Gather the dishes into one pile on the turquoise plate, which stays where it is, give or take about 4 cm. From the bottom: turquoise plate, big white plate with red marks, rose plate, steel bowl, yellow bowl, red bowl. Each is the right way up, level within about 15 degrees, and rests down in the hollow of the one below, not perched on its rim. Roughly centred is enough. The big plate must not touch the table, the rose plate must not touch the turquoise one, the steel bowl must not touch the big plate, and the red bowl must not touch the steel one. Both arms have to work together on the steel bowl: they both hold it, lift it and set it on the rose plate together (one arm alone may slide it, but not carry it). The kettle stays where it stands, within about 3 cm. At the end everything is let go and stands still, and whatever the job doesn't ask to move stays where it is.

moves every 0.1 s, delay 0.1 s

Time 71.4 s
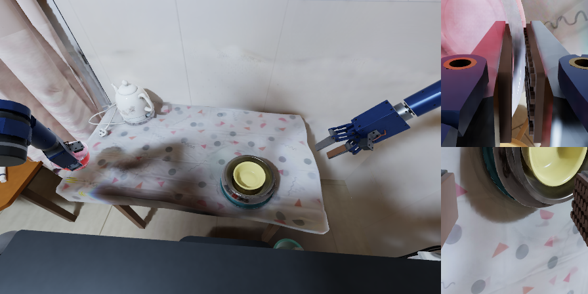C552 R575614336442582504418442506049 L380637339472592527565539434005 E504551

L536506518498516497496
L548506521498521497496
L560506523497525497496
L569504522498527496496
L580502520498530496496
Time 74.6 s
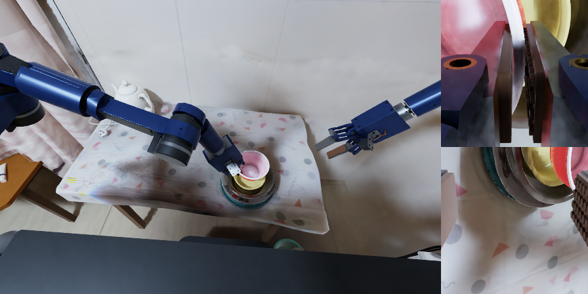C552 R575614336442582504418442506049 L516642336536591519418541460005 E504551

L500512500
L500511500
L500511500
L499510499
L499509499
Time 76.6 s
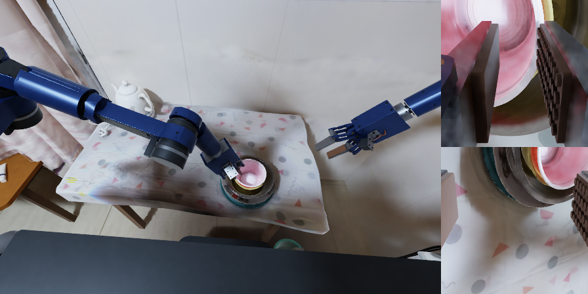C552 R575614336442582504418442506049 L515642334536591518418540460017 E504551

L498487500
L498487500
L499487500
L499487500
L499487500
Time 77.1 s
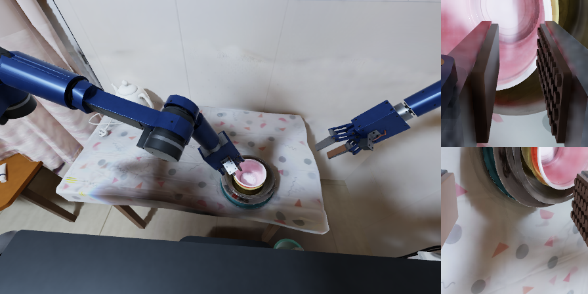C552 R575614336442582504418442506049 L514635334536591518418540460017 E504551

L499487500500500500533
L499488500500500500533
L499493501500500500522
L500498500501500500505
hold
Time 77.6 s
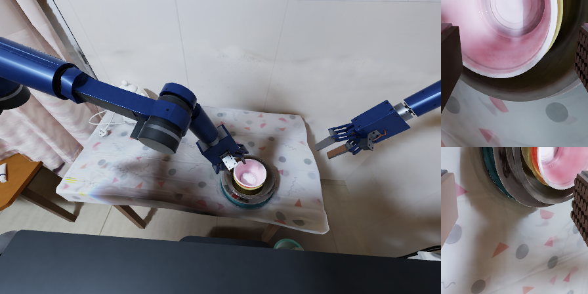C552 R575614336442582504418442506049 L513630333536592518418540460049 E504551

hold
hold
hold
hold
hold
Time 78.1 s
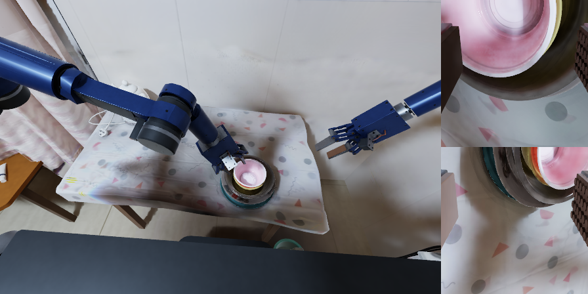C552 R575614336442582504418442506049 L513630333536592518418540460049 E504551

hold
hold
hold
hold
hold
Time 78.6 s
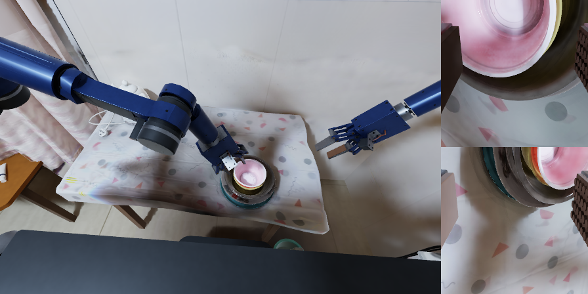C552 R575614336442582504418442506049 L513630333536592518418540460049 E504551

hold
hold
hold
hold
hold
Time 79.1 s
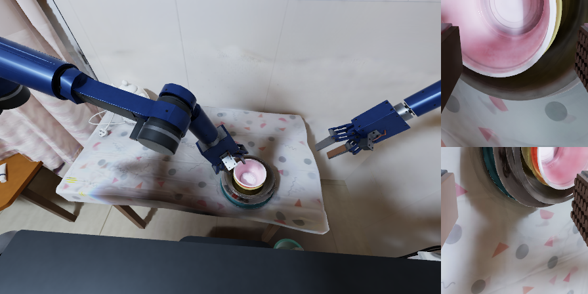C552 R575614336442582504418442506049 L513630333536592518418540460049 E504551

done
